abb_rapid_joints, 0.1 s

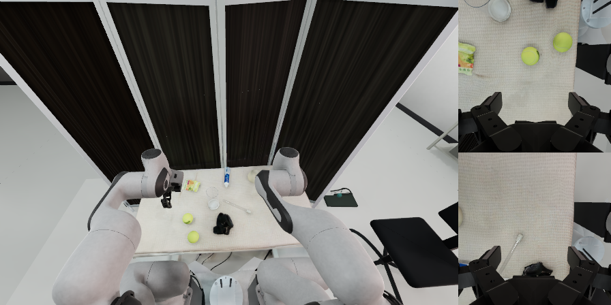R joints 0 -41 0 -153 0 113 44, 337 -249 319, 3 0 -100, -100 -3 -3, 85. L joints 0 -40 1 -152 1 113 46, 339 262 313, 1 0 -100, -100 -1 -1, 85. Camera -122 -7 1097, 71 -3 -71, -3 -100 1
T_ROB_R: MoveAbsJ [0.4,-40.7,-0.1,-152.5,-0.4,113.2,44.0], vmax, fine, tool0;
T_ROB_R: g_MoveTo 84.9;
T_ROB_L: MoveAbsJ [0.5,-39.9,1.1,-152.4,0.8,113.4,45.9], vmax, fine, tool0;
T_ROB_L: g_MoveTo 85.0;

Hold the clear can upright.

T_ROB_R: MoveAbsJ [0.8,-40.8,-0.1,-153.1,0.5,113.7,43.7], vmax, fine, tool0;
T_ROB_L: MoveAbsJ [0.3,-39.3,1.7,-152.5,-0.2,114.1,46.6], vmax, fine, tool0;
